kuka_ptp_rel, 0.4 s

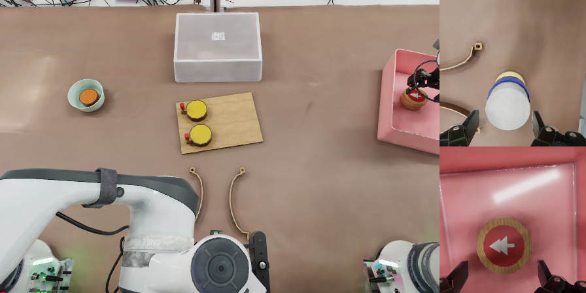R joints -24 21 6 -127 -4 148 5, 525 -685 62, 0 2 -100, -31 -95 -1, 84. L joints -64 9 -26 -128 5 135 -4, 3 -2 161, 0 1 -100, -100 -1 0, 66. Camera 19 -15 867, 37 1 -93, 0 -100 0

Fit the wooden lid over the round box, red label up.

R: PTP_REL {A1 -0.04, A2 -0.11, A3 0.05, A4 -0.02, A5 0.06, A6 -0.04, A7 -0.24}
R: GRIP(84.2)
L: GRIP(84.5)
